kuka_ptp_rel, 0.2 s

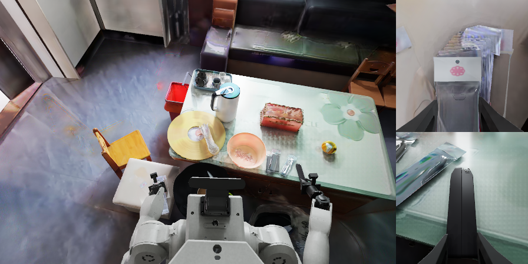R joints 31 -29 -33 105 -23 -31 28, 430 -568 18, 83 7 -56, 9 -100 0, 29. L joints -21 21 -3 -109 63 48 -50, 406 331 -144, 40 17 -90, 37 -93 -1, 42. Camera -123 47 1382, 54 2 -84, 4 -100 0

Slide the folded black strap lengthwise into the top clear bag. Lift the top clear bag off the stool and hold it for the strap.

R: PTP_REL {A1 0.43, A2 -0.55, A3 -0.10, A4 0.83, A5 1.01, A6 0.11, A7 0.02}
R: GRIP(18.7)
L: PTP_REL {A1 -0.54, A2 -0.22, A3 1.12, A4 -1.07, A5 1.13, A6 0.22, A7 0.61}
L: GRIP(32.1)
